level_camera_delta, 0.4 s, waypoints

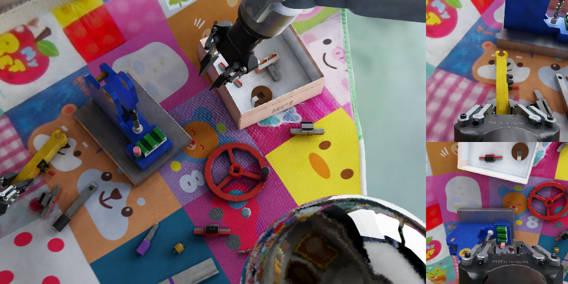R -9 877 483, -42 90 -7, 57 21 -79, 29. L -372 1097 383, 40 72 57, 82 -1 -57, 20. Camera 1113, 0 92 39, 100 0 0

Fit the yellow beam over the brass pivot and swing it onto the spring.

R500500500500500500501 L484413522515514545480
